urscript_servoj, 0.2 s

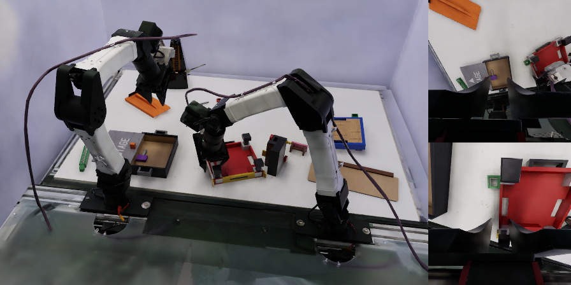R joints 69 110 75 -36 19 42, 175 56 33, 41 17 -90, 39 -92 1, 39. L joints -12 74 73 -59 2 -1, 277 243 199, 49 -12 -87, -20 -98 2, 40. Camera -714 -79 863, 77 11 -63, 14 -99 0
servoj([1.2033, 1.9262, 1.3154, -0.6307, 0.3265, 0.7400]) # right
rq_move(144) # right
servoj([-0.2017, 1.2908, 1.2803, -1.0353, 0.0298, -0.0108]) # left
rq_move(142) # left

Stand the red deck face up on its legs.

servoj([1.2019, 1.9069, 1.3293, -0.6201, 0.3656, 0.7509]) # right
